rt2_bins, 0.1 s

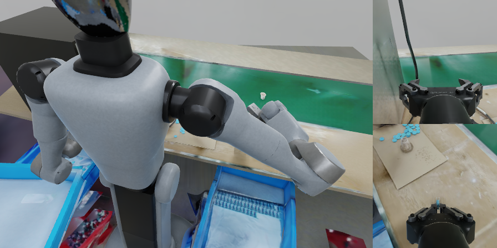R 424 -337 33, 23 36 -90, 85 -53 0, 7. L 541 226 188, 95 -13 -29, -14 -99 -1, 102. Camera -384 -290 862, 70 21 -68, 28 -96 0

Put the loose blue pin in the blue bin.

0 110 122 135 124 131 133 250 128 128 128 128 128 128 0
